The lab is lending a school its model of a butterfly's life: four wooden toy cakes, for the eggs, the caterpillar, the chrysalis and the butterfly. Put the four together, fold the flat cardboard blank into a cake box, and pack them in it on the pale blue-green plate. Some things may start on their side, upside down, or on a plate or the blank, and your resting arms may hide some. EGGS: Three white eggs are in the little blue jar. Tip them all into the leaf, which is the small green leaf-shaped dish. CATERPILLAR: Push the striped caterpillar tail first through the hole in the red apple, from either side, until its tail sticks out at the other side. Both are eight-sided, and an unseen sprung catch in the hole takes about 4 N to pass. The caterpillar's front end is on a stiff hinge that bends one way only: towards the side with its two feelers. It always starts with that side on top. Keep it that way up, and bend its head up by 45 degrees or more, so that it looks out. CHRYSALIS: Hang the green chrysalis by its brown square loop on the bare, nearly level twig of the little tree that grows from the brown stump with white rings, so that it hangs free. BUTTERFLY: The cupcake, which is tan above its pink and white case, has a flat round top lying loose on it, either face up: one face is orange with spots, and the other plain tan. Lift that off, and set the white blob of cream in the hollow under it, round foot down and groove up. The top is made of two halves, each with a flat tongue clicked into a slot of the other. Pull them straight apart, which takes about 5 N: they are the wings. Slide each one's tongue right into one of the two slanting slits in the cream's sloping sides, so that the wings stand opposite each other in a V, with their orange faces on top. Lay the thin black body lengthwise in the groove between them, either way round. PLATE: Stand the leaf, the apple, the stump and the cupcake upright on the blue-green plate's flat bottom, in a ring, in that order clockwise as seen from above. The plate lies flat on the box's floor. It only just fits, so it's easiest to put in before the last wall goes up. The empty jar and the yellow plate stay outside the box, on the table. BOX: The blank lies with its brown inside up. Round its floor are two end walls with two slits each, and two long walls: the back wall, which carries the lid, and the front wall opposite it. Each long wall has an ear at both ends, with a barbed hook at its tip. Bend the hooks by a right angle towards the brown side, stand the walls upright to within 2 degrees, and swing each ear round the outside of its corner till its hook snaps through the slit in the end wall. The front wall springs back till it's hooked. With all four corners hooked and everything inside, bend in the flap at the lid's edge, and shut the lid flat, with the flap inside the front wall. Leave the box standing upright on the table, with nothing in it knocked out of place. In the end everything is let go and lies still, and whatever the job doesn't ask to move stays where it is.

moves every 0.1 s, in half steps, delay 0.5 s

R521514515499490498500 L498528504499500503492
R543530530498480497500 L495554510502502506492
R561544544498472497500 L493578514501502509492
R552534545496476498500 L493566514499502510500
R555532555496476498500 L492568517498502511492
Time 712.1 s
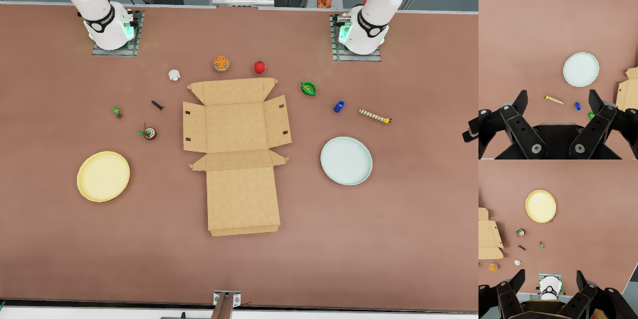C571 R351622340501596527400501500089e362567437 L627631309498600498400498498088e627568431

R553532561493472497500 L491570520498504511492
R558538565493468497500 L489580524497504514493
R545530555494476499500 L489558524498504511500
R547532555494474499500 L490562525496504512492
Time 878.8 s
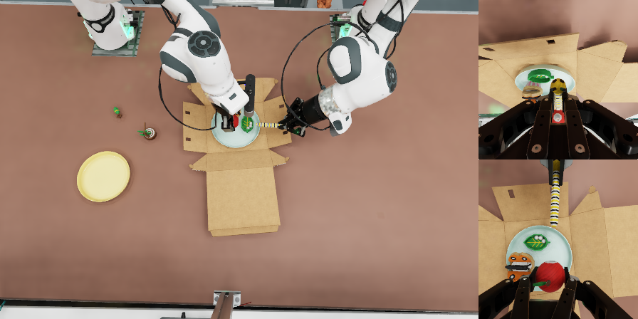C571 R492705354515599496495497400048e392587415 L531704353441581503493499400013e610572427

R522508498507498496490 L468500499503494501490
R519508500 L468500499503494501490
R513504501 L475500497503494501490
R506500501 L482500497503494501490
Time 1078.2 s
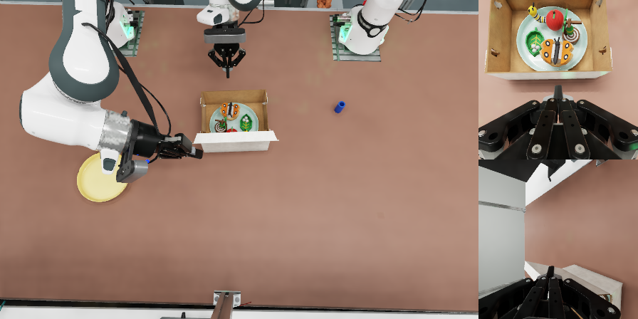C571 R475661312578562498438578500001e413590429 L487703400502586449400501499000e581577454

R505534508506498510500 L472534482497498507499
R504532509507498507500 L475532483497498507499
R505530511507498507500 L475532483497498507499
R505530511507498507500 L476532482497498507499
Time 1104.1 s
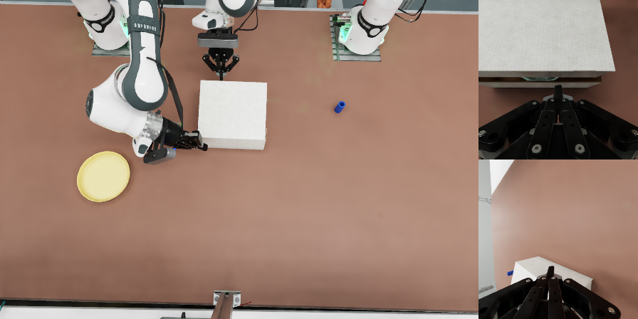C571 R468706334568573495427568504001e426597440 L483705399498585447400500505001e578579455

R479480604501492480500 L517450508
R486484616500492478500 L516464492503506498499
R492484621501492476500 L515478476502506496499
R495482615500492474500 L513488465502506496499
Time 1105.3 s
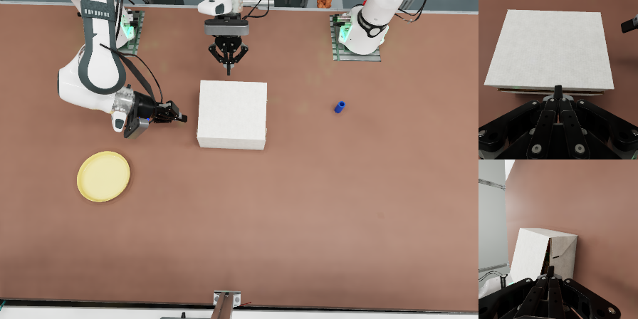C571 R453704362579561504439579499001e413581446 L491690392500584446400500502001e589572454

R500480593497500473500 L481514489502508499499
R503478572498502478500 L480514494502508499499
R503478560499502479500 L480514494502508499499
R505480552497504481500 L480514494502508499499
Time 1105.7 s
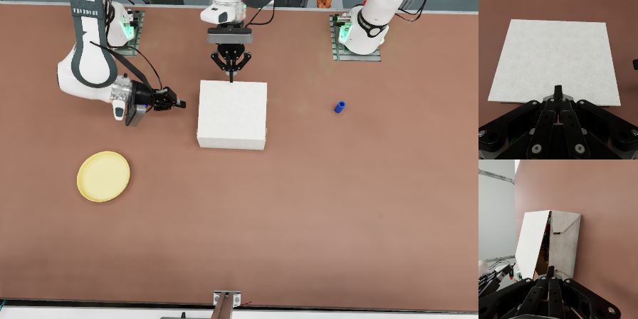C571 R451704376584553507447585498001e408577448 L493690385499584446400500501001e589572453

R506480546496504483500 L481514493502508499499
R505482542496504483500 L483510492
R507482536497504485500 L486504493
R507480533497504485500 L488500496
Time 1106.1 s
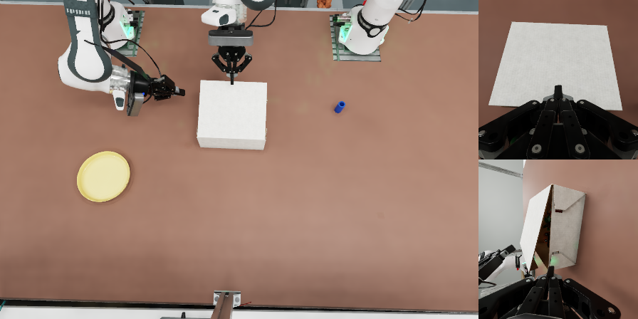C571 R450704388588547510453588498001e405574448 L492691385499584446400500502001e589572452

R508482531496504486500 L492496498
R507482529496504486500 L496496500
R507482529496504486500
R508482523497504488500 L503498501
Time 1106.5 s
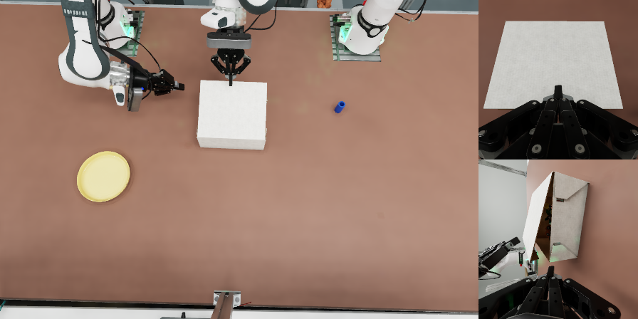C571 R449704392589544510456590498001e403574448 L491693384498585447400500505001e588573452

R509482518498506489500 L506500501
R510482512496506491500 L506500501
R509482511496506491500 L506500501
R509484511496506491500 L506500501
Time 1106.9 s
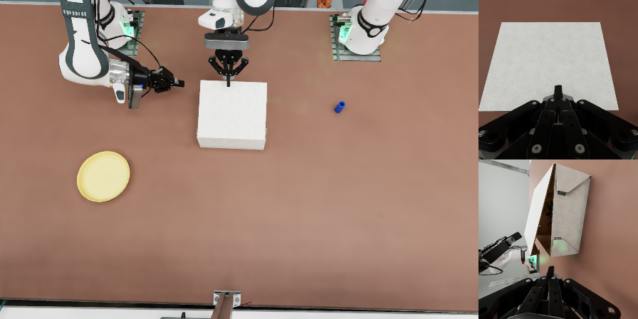C571 R449704395590542511458591497001e403574448 L489692384497585447400500506001e587573451

R509484511496506491500 L506500501
R508486512497504492500 L506500501
R505490508498502494500 L506500501
R505494504 L506500501
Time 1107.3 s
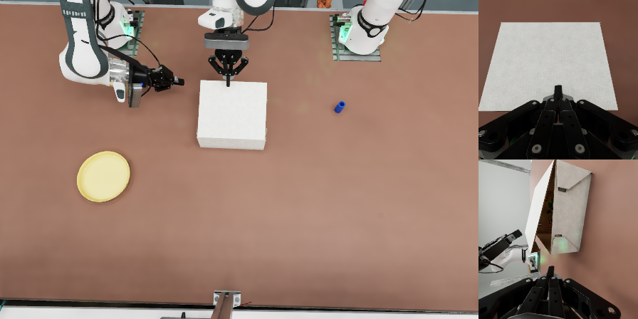C571 R449704396590541511459591497001e402573448 L489692384497585447400500506001e587573451

L503500501
R500504496 L503500501
R498506497
R498506497
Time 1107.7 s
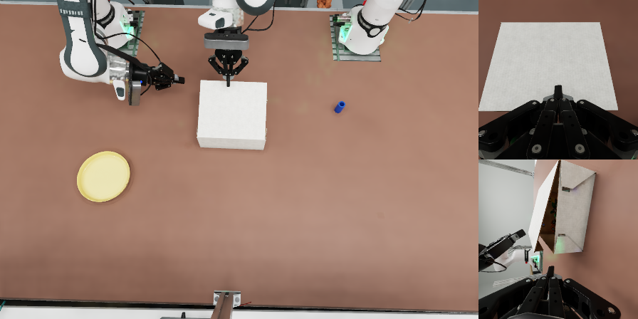C571 R450702397592538509463593497001e400572448 L490692384497585447400500506001e587573451

R498506497
R501504497
R501504497
R501504497
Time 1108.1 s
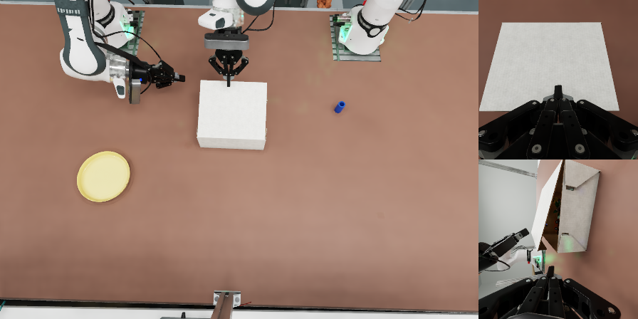C571 R450701397593537508464593497001e399571448 L490692384497585447400500505001e587573451

R500504496
R500502496
R498502494
R498504497
R496504498
R497504499
R497504499
R498504501
hold
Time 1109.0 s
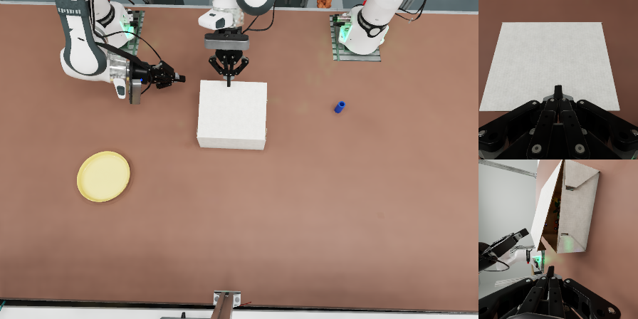C571 R450701397593537508463593496001e399571448 L490692384498585447400500505001e587573451

hold
hold
hold
hold
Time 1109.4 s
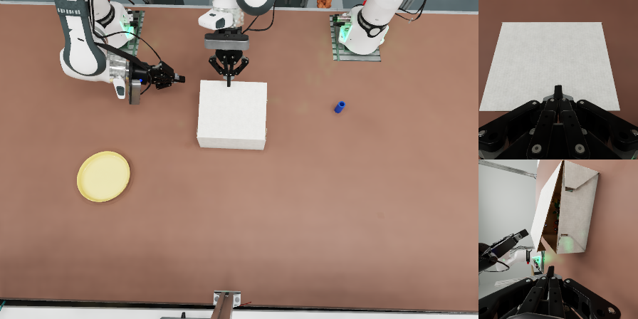C571 R450702397592537508463593496001e399572448 L490692384498585447400500505001e587573451

R501496502
R501496502
hold
hold
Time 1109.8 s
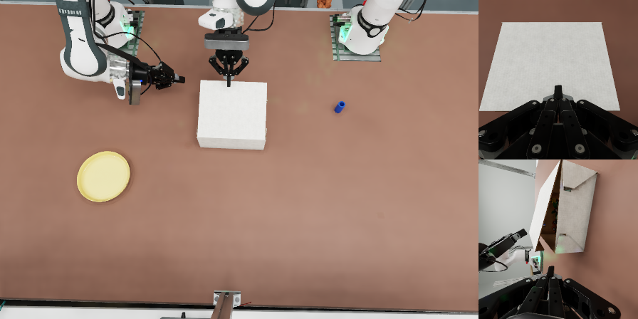C571 R450702397592538508462592496001e400572448 L490692384498585447400500505001e587573451

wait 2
L501510502
L501524502
L501532502
L497538502
L491540501
L486542500
L484542498
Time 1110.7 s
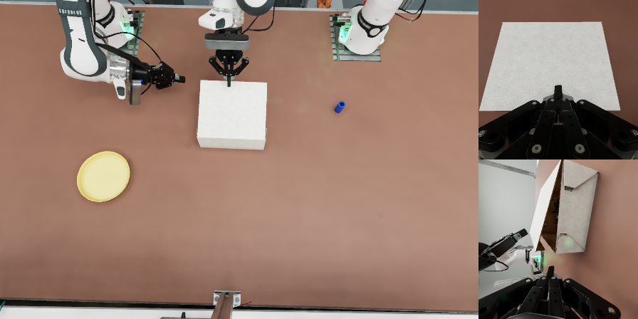C571 R450702397592537509463593496001e400572448 L491693384498585447400501505001e587573451

L483542496
L483542496
L483544496
L483546496
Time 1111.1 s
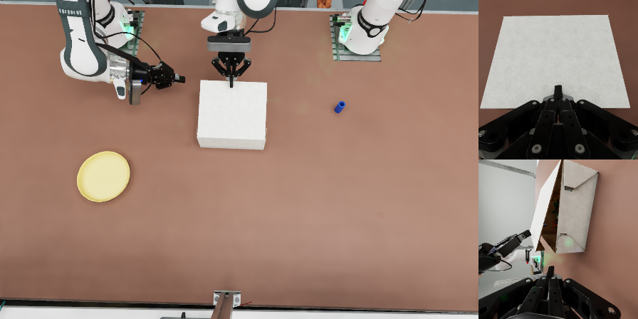C571 R450702397592537509463593496001e400572448 L492696385499586448400502505001e586574451

L485546495
L485544495
L484542494
L484540494
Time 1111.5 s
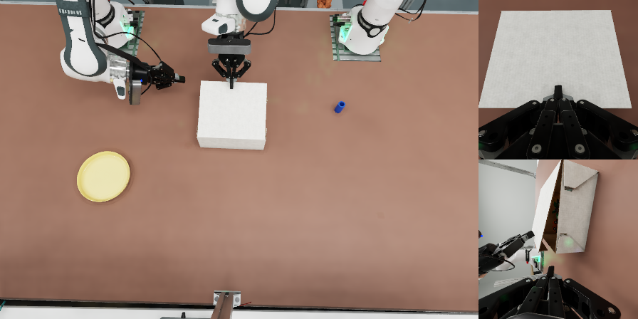C571 R450702397592537509463593496001e400572448 L492699386499586449400502505001e585574451

L484538494
L484536494
L486536493
L485536491
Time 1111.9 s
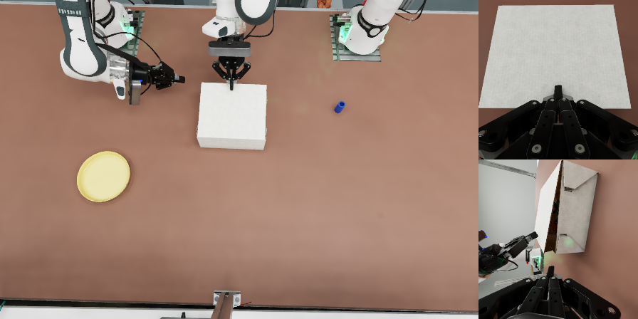C571 R450702397592537508463593496001e400572448 L492702386499586449400502505001e583575451

L485536491
L485534491
L485530491
L485528491
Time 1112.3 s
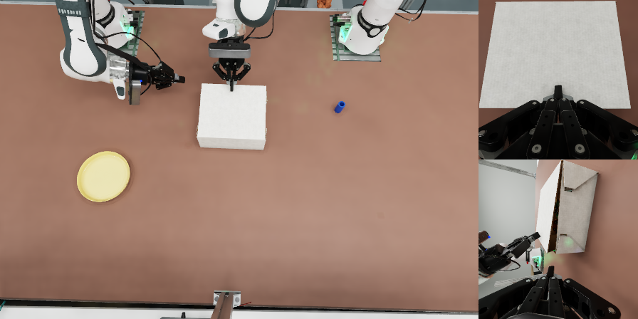C571 R450702397592537508463593496001e400572448 L492703386499586449400502505001e583576451

L485526491
L486524493
L488516493
L488506493
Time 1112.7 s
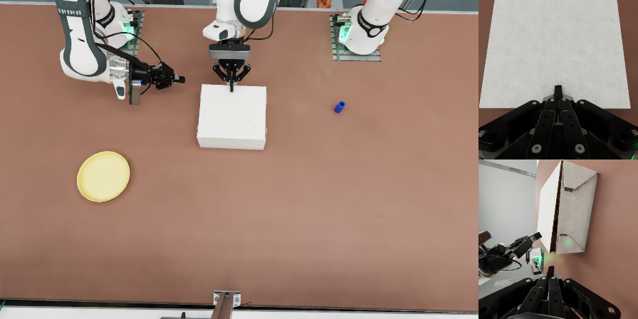C571 R450702397592537508463593496001e400572448 L492704386499586449400501505001e581577451

L491502494
L492502495
L495502496
L495502496
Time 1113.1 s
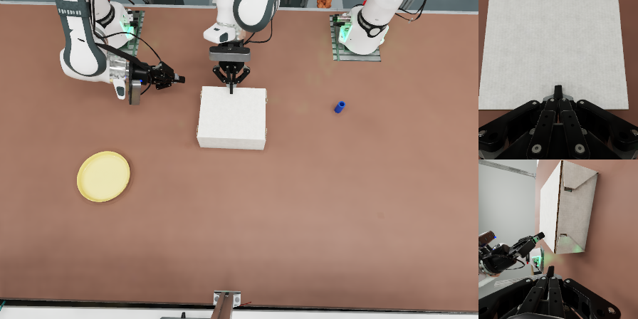C571 R450702397592537508463593497001e400572448 L491707386497585448400500505001e580578451

L496502498
hold
hold
hold
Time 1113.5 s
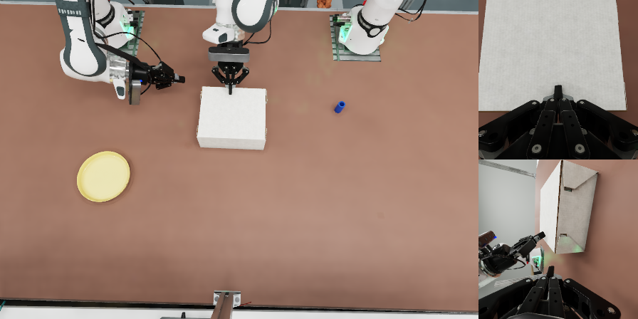C571 R450702397592537508463593497001e400572448 L491707386497585447400500505001e579578451

hold
hold
R493494497500500500514 L503492501
R487488494500500500513 L503482501
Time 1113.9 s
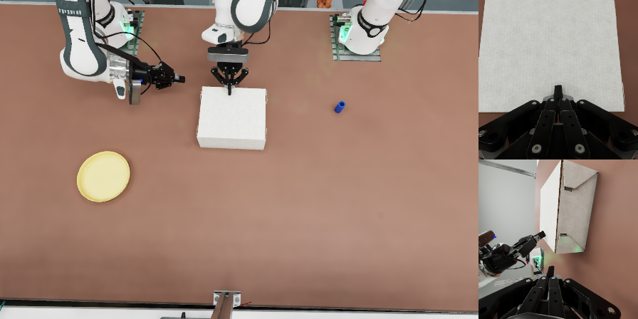C571 R450702397592537509463593496001e400572448 L490707385497585447400500506001e579578451

R483480492500502500525 L503462508
R482476490500502500514 L504440517
R482472490502502499524 L518420531500500500514
R484472489502502499514 L536404546501498497512
R486474490499502498525 L557400556501498497532
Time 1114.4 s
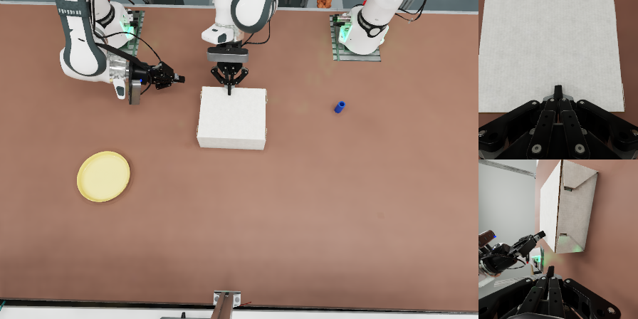C571 R449702397592538509462593496012e399572448 L490707385497585447400500506001e579578451

R489478490499502498514 L572408561503498498520
R491482494499502498512 L581424560505498497519
R494488494 L579440549505498497507
R498492494 L572448542503498498517
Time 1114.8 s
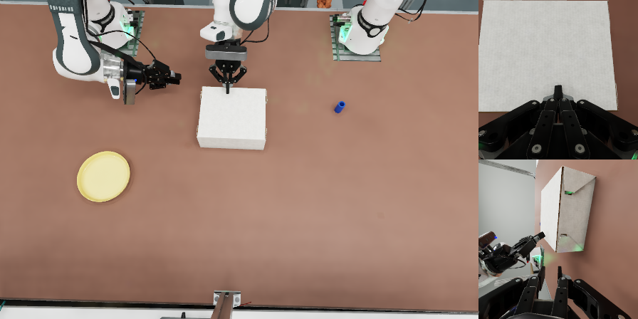C571 R446699396592538510462592497037e396570449 L488703386496584446400499506013e581577452

R501496494 L564454537503498498517
R504498495 L558456534503498498517
R504498495 L554458532
R504498495 L552458529
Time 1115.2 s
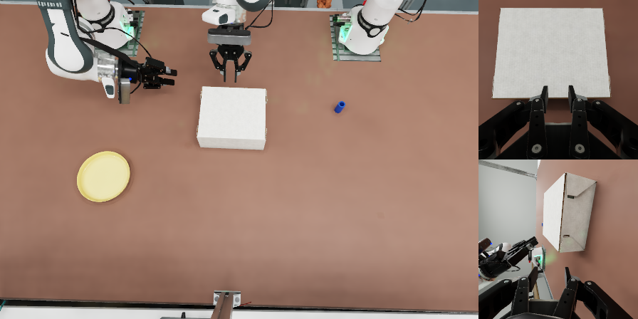C571 R443696395592537509463593497051e391568449 L493695392496584446400499506033e588572454

R504496495 L550458530
R501496494 L550458530
R501496494 L549458528
R500498496e489498498 L545462526
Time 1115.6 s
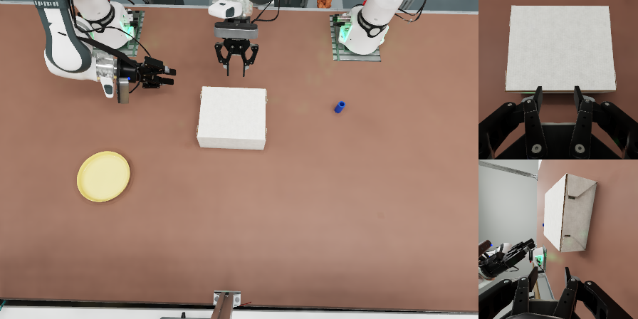C571 R443696395592537509463593497051e389567449 L496693395496585447400499506050e593570454

Re492498498 L542464521
L538466518
L537468517
L537468517
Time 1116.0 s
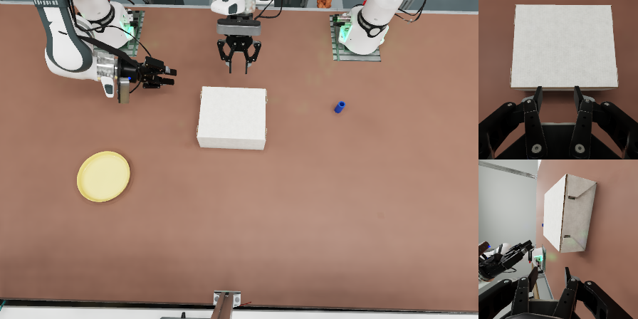C571 R444695395592537508463593497051e387567449 L498692396497585447400499505050e595569455

L537468517
L530468517
L516466511
L506470506
